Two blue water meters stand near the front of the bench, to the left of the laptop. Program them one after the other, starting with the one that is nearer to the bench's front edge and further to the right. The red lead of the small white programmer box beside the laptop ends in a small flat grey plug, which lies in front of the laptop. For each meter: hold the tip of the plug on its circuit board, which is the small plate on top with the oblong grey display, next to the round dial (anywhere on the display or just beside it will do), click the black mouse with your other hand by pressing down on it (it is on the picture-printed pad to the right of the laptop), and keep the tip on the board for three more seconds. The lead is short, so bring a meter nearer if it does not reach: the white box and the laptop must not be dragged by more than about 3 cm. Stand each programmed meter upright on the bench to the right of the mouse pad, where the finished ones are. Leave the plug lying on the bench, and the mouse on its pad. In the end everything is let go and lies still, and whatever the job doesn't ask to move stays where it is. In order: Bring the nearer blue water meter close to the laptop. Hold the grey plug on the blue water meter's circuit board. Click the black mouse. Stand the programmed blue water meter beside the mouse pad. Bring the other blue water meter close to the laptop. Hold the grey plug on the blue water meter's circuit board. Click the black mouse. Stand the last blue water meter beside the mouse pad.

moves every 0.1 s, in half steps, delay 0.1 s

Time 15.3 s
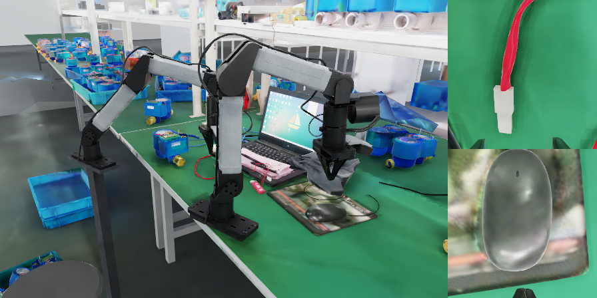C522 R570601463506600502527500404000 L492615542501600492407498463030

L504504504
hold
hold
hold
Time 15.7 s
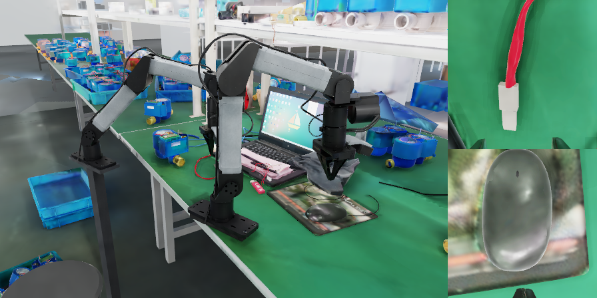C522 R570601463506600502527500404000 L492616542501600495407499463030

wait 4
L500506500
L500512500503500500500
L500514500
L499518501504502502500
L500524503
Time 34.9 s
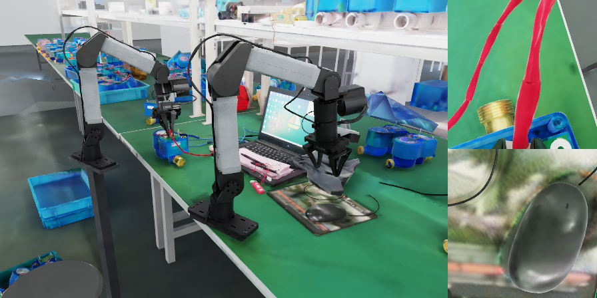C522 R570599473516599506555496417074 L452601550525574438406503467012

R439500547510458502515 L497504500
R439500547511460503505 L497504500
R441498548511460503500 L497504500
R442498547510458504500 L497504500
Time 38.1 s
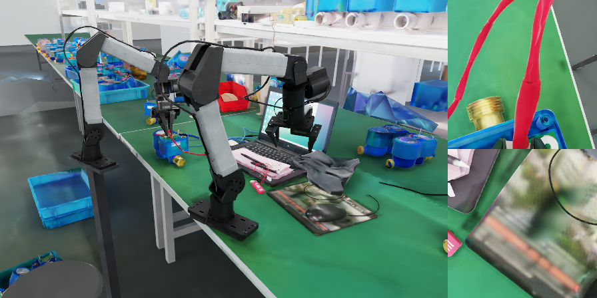C522 R550591492512596527590501457096 L450601550521576438406500467012

L580436488525496501490
L592446487531494504490
L605474486537492509490
L612492487542488512490
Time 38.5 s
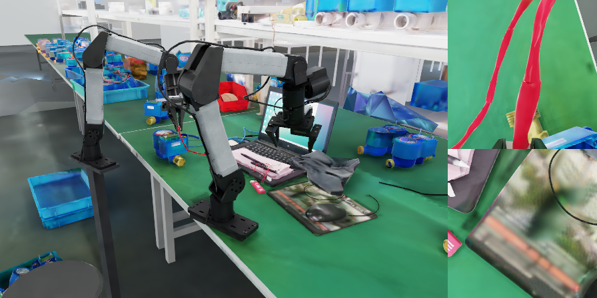C522 R550591492512596527590501457096 L462596547516585450405501470012

L612518490545488512490
L606532493548486513490
L595546498546486511490
L588554499546488508490
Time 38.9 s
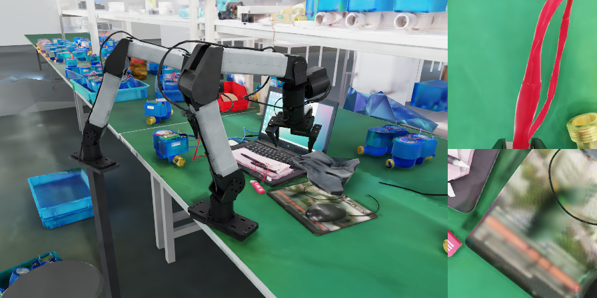C522 R550591492512596527590501457096 L479603543506596472405497470012

L575556503538488505490
L566554503532490502490
L551544504523492498490
L542538504516492496490
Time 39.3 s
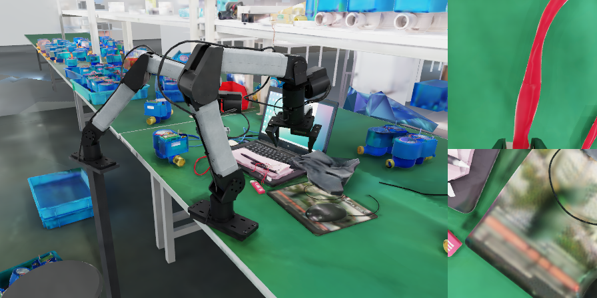C522 R550591492512596527590501457096 L489618542497600493406495467012

L534524501509494492490
L533516499504496490490
L523508498500496492490
L513510496
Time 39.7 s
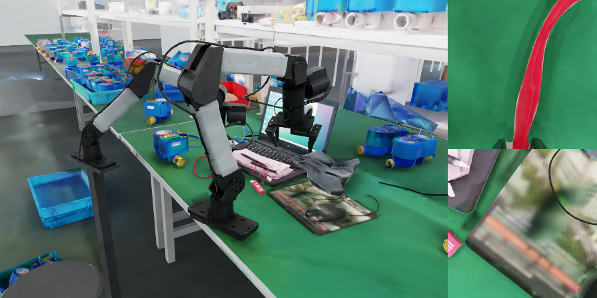C522 R550591492512596527590501457096 L492626542498600499406498465012

L507512496
L502512496
L502510496
L502506496
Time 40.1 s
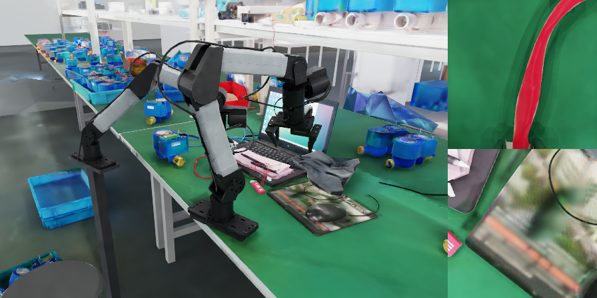C522 R550591492512596527590501457096 L493628543499600500407499464012

L502502496
L502500496
L502498496
L502496496
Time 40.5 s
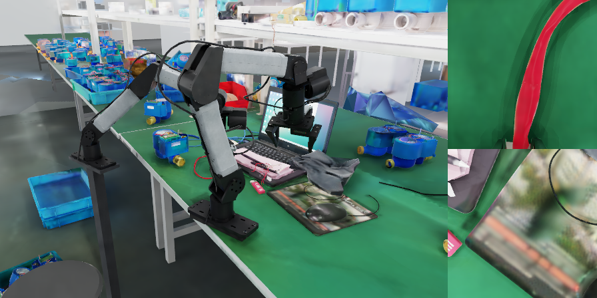C522 R550591492512596527590501457096 L493630543499600500407499464012

L503496494
L503494494
L504494496
L504494496
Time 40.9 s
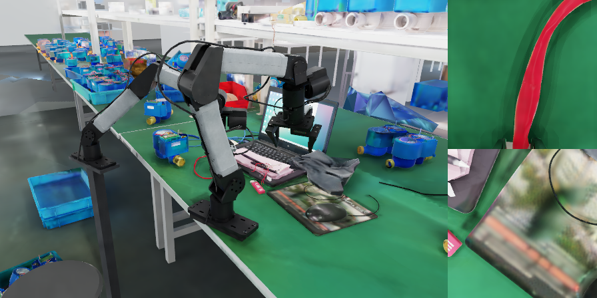C522 R550591492512596527590501457096 L493630543499600500407499464012

L504494496
L504494496
L504494496
L504494496
L506496497
L506496497
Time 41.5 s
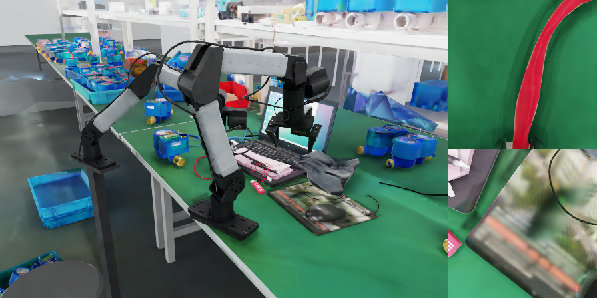C522 R550591492512596527590501457096 L493630542499600499407499464012

L504496499
L503496500
hold
hold
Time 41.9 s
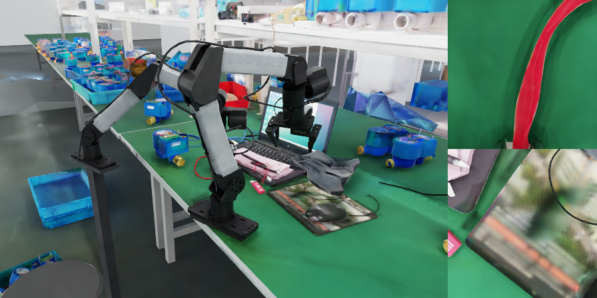C522 R550591492512596527590501457096 L493630542500600498407499464012

hold
hold
L500500500500502500518
L500500500500500500518
L500500500500500500513
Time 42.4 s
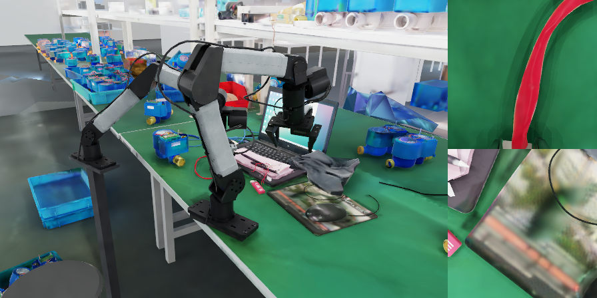C522 R550591492512596527590501457096 L494630542500600498407499464021

hold
hold
hold
L500492500
L500486500
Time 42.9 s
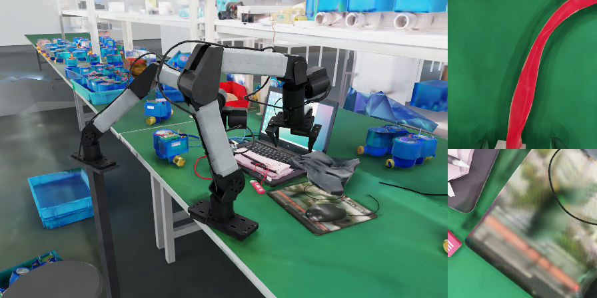C522 R550591492512596527590501457096 L494630542500600498407499464028

L500472500
L501458501
R491498505500498500500 L498436510500494497500
R481496512500494500500 L497418517497488494500
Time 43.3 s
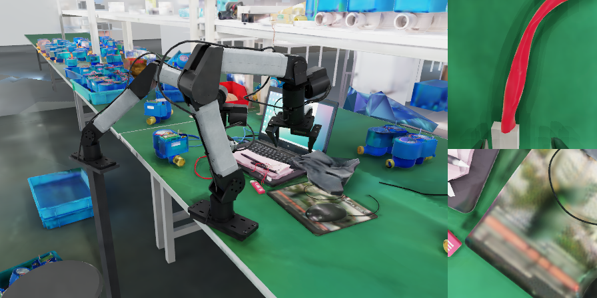C522 R550591492512596527590501457096 L493626542498600498407497464028

R461492526500488500500 L485398536495476491500
R442486541501482499500 L483374552495464486500
R418480556503474497500 L475350579492446480500
R401476564503472497500 L465344594491434479500
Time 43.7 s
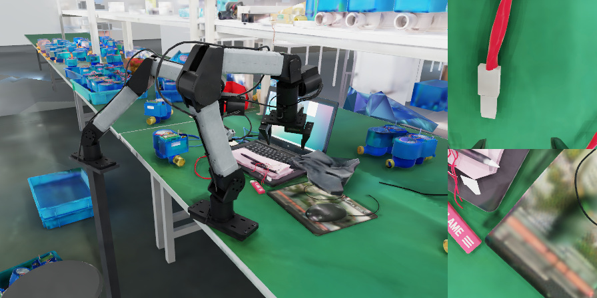C522 R543591497508596526594501467096 L489615546496600497412495454028

R388478571504468499500 L451358602489426480540
R384480575504468499500 L438380606491422484540
R382482579504470499500 L425412610490420487540
R382480582504470499500 L419434615490420490531
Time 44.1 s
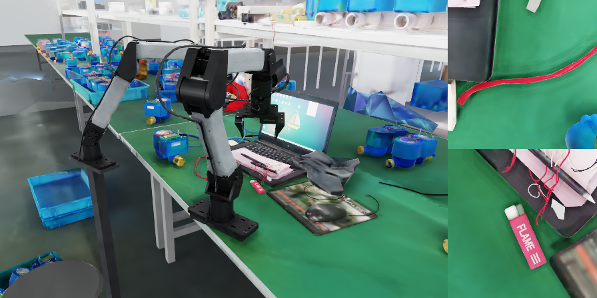C522 R523589509501596527600501492096 L483593564509599493435501424073

R387480588507472499500 L413456624492420488519
R389484595507472499500 L413470629493420484505
R387486593506470500500 L408482632495422486500
R383486595506470500500 L406488631495422486500
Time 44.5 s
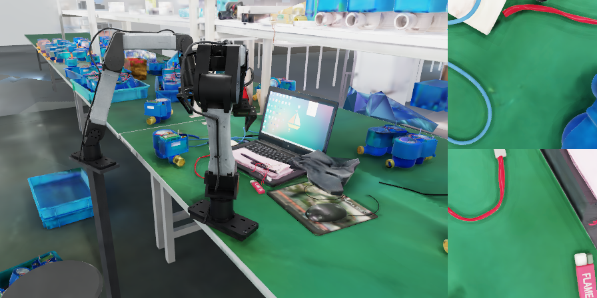C522 R502588523494596527599501517096 L471587586518598496473501404098

R382488593508468500500 L406492631498424486500
R380488595508466500500 L406494628499424484500
R379488593507464502500 L405494626500424486500
R376488596507464502500 L405494626502424484500
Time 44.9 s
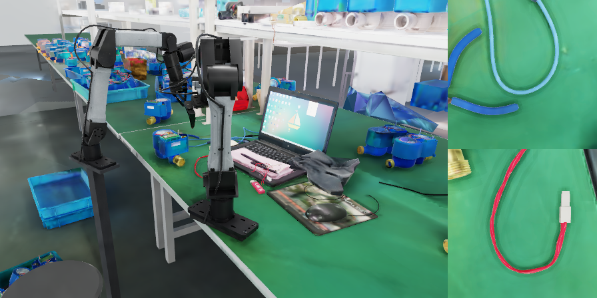C522 R485588535489596525593501536096 L459586607526597504510501400098

R377490592507464502500 L405496626503424486500
R380492586507466502500 L403496625505424487500
R399494571507470502500 L403498625506424489500
R412494559506476503500 L405504626506424489500
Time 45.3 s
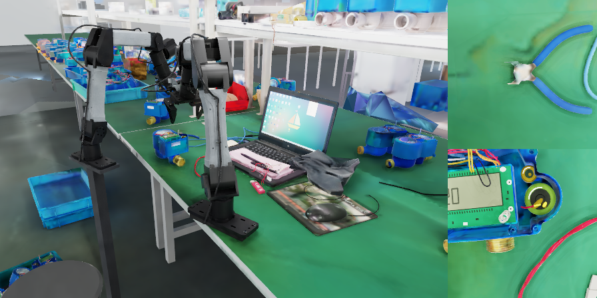C522 R465589551485596523585501553096 L445585630530594518549501413098

R437492541504482502500 L405510635509422492500
R448490530504488504500 L404514640509422495500
R466492516503492503500 L407510638510428496500
R477492508503494503500 L409504636511434497500
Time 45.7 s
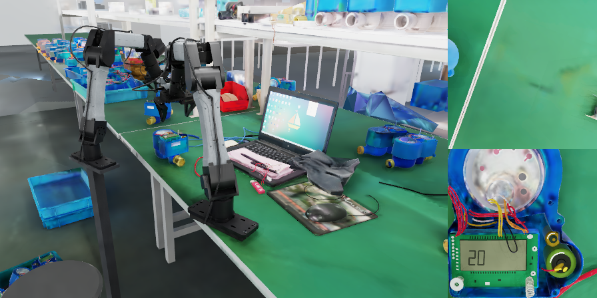C522 R454589559483596523579499561096 L430587654525591534581499442098

R484492504 L419502618510446499500
R484494504 L427502603508456500500
R484494504 L443498574507472502500
R484494504 L455496554506482503500
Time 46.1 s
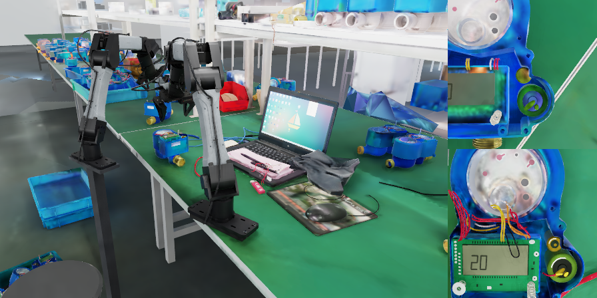C522 R454589559483596523579499562096 L420589671518589541593498463098

R487496501 L468496530504490504500
R490498501 L477496516504492504500
R494498500 L480498508503494503500
L480498508503494503500
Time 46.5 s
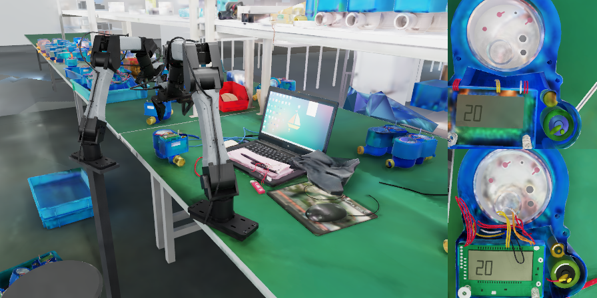C522 R452588560482595523578499563096 L417589677516589544595498468098

L480498508501494504500
L480498508501494504500
L481498507503494503500
L487500504
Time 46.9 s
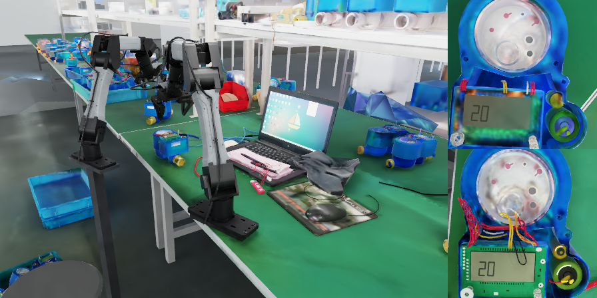C522 R452588560481595523578500563096 L416589678515588544595499469098

L493500501
hold
hold
hold
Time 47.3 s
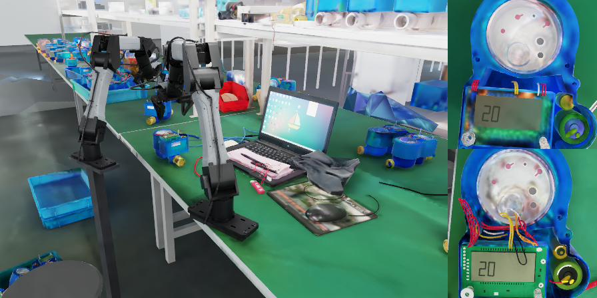C522 R452588560481595523578500563096 L414588678514588545596500471098

R496504507 L504506507
R490510512 L508512514
R478526526 L517524539501502501500
R471540536 L527532560
R462550547 L532538574503504500500
